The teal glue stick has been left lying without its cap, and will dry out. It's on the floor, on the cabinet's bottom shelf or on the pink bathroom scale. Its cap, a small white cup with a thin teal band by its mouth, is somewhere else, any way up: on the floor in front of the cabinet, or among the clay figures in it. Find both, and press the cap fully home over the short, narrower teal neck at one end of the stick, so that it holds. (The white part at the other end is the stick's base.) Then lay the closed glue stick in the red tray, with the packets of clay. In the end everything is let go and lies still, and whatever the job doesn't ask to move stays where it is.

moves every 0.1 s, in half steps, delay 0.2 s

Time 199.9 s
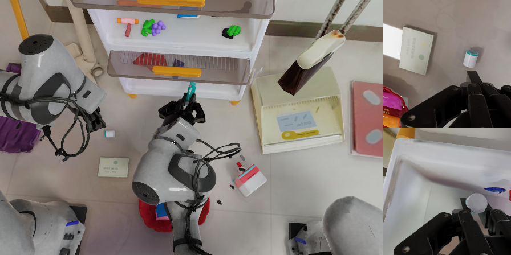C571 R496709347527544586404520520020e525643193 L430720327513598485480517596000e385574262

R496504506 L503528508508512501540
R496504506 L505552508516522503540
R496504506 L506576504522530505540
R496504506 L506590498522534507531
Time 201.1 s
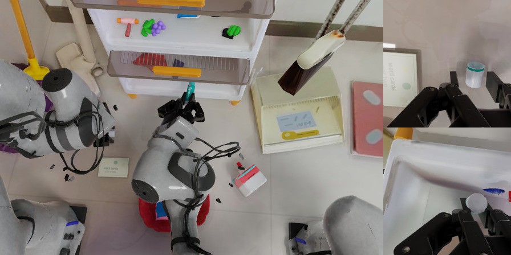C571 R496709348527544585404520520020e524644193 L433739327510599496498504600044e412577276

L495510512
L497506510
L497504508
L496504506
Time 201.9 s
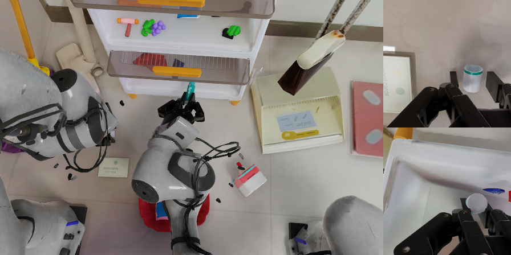C571 R496709348527544586404520520020e524644193 L433742328508600497499504600044e417579279

L498502500500500500460
L498502494500500500469
L497504492498500500478
L497504492498500500478
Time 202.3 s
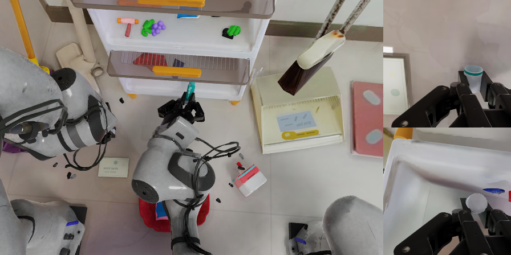C571 R496709348527544586404520520020e524644193 L432741329509600498499502600022e417579279

L497504492498500500478
L497504492
L497504492
L497504492
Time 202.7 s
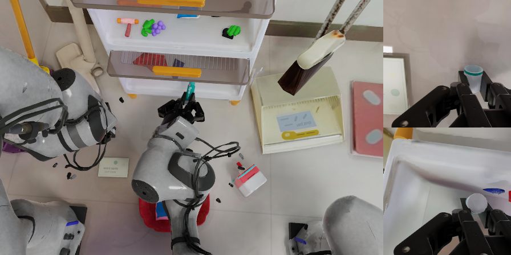C571 R496709348527544586404520520020e524644193 L432741329509600498499502600022e417579279

L497504492
L507470490
L517438489
L517438489e377468454
L521440485e381470453
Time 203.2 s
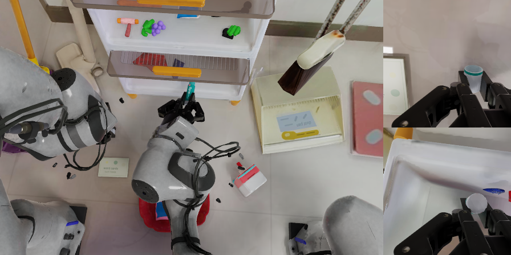C571 R496709348527544586404520520020e524644193 L432741330508600498500502600022e416579279

L523448477499496492490e397474458
L522464473497494490490
L518476471497496492490
L515484477498496494490
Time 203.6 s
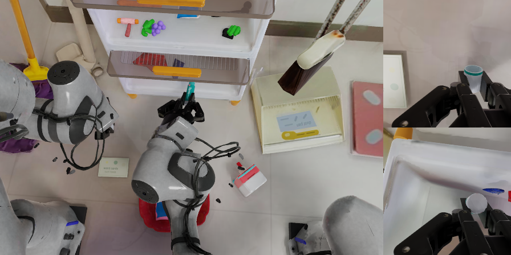C571 R496709348527544586404520520020e524644193 L433736331505600499501501600022e408576276

L511488483498496496490
L511488485498496496490
L511488487
L509490489
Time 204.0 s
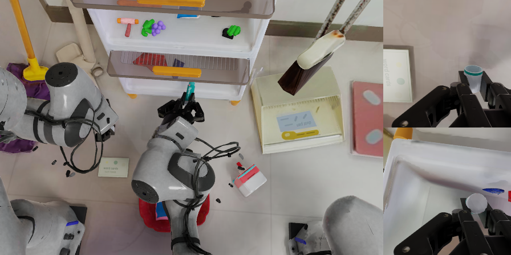C571 R496709348527544586404520520020e524644193 L433735329507600498500502600022e404575274

L506494494
L502498498
hold
hold
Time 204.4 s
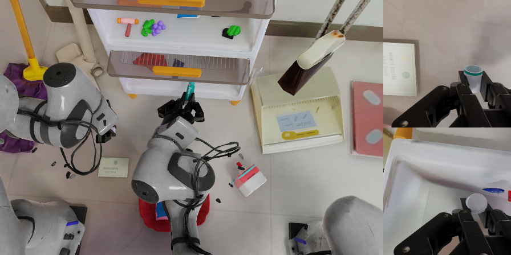C571 R496709348527544586404520520020e524644193 L435733328509600498499502600022e402575273

L498502504
L498502504
L498502504
L498502504
L498502504
L498502504
L498502504
R495490482499492488490 L510496499502486506490
R488482467498486476490 L522490495505472512490
R480472445498478464490 L528482492507460516490
R478466431497476456490 L532476492509452515490
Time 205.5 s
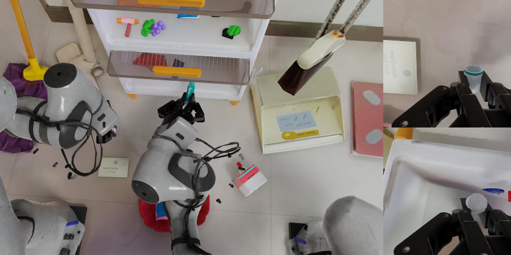C571 R496709347526544586404521519020e525643192 L436733327507600498496502600022e401575273

R477462421497474454490 L528468494509450513490
R479462417497474452490 L526460496511448511490
R479462419497474452490 L520454501511448511490
R479462421495474452490 L518450501513448511490
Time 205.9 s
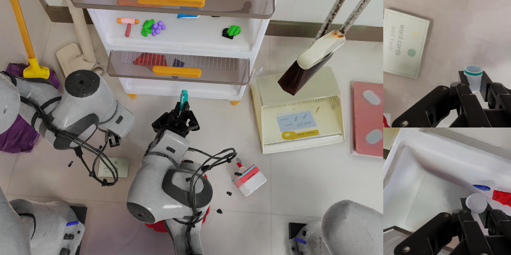C571 R491704335523540589409540505020e533642184 L440731326497600503471496596022e401574270

R479462427495474452490 L514446501513448509490
R479464429495476452490 L512444501513448509490
R480466433495476452490 L510442501512448507490
R478466433497476454490 L508442501514448507490
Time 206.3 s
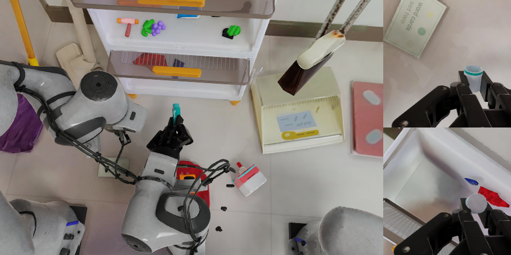C571 R487699324520537591418557494020e542640177 L443726325490599506450490586022e399574266

R478466433497474454490 L508440499514450505490
R478466431497474454490 L508440497514450503490
R475464429497474452490 L508442495512450501490
R475462425497474452490 L507442492512448499490
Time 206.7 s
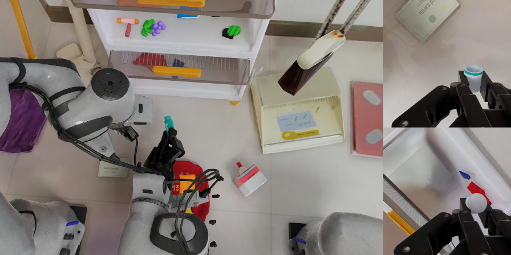C571 R483694312515535593435574483020e551635173 L444718325483598509428482567022e395573260

R473462426497474452490 L511442487510448497490
R473462426497474454490 L515444483508446494490
R474466432497476454490 L521446481505446492490
R474468438497476454490 L523448479505446488490
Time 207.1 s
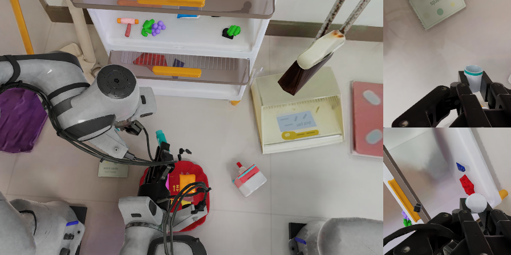C571 R479690302511533594453585475020e559631170 L445712325480597510415477547022e392573255

R479476455498482462490 L529450476503446486490
R480480471498486472490 L534452474501448484490
R483484483499490478490 L542454473497448482490
R483486491501490480490 L550456471497448482490
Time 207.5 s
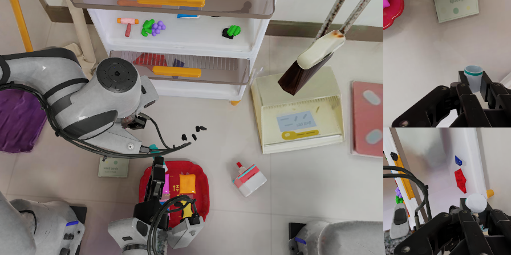C571 R477687293506534594475592469020e566626170 L448704323481598508404480518022e388574250

R486486493501490482490 L558460470493450480490
R486486493501490484490 L566464468491450481490
R488486495501492488490 L572468467489452479490
R488488497501494490490 L574472465487454479490
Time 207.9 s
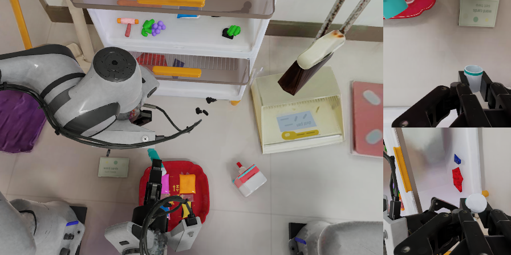C571 R476686292505534594483593467020e567623170 L454699320488599502401488493022e387574248

R490490499504496494490 L560480470489466483490
R490490499504496494490 L554484470489470485490
R490490501504496494490 L550488473487472485490
R490490499 L550488473487472485490
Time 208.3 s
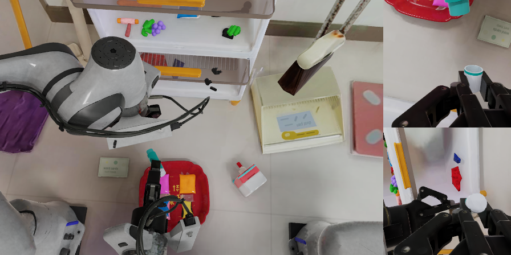C571 R476686291504534594487593466020e567622171 L461696317496600497404495473022e386574248

R492492499 L543490477489480487490
R492496499 L539492479489484489490
R496498498 L537492480491486491490
L537492478489486491490
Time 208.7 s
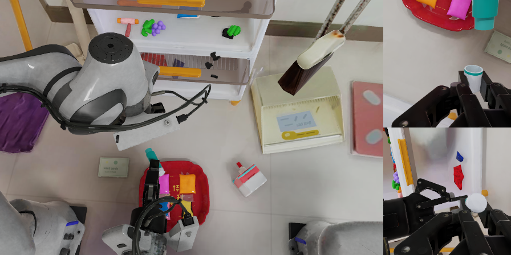C571 R475685291504533594489594467020e567622171 L465695315501600493407498463022e386574248

L537492478489486491490
L537492478489486489490
L533492480491488491490
L529494484494492492490
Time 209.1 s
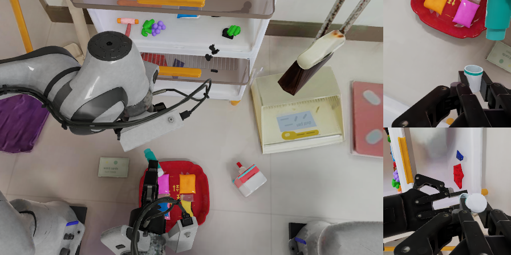C571 R475684291503533594489594467020e567622171 L467694313504599490410499456021e386574248

L525494488495494492490
L521496489496498494490
L521496491496498494490
L521496491496498494490
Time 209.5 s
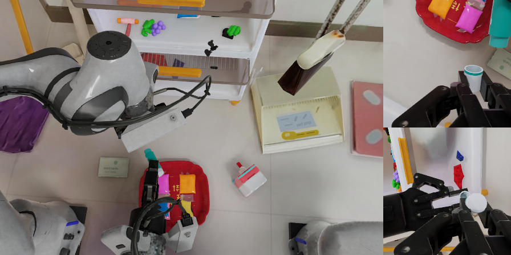C571 R475684291504533594489594467020e567622171 L469694312506599488412499453021e386574248

L521496491496500494490
L518496493
L512498497
L506500500
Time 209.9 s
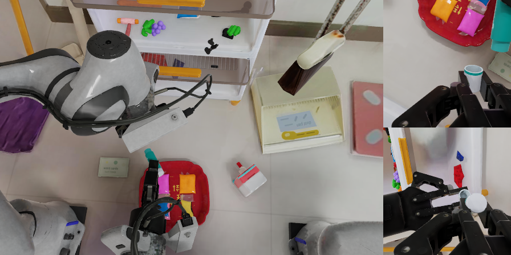C571 R475684291504533594489594467020e567622171 L470694311507599487413500452021e386574248

hold
hold
hold
hold
